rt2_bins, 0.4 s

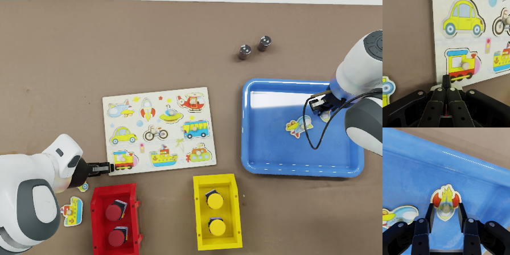R 592 -392 23, -13 -11 -99, 27 -96 7, 38. L 429 207 19, 7 -45 -89, 9 -89 45, 1. Camera 423 -11 867, 14 0 -99, 0 -100 1

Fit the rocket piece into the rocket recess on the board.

0 127 127 130 127 128 129 145 128 128 128 128 128 128 254
